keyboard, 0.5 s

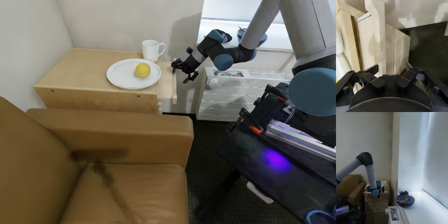R 88 528 786, -54 84 1, 84 54 -2, 85. Camera 503, 4 72 70, 100 -6 0

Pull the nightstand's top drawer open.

> d29 x1
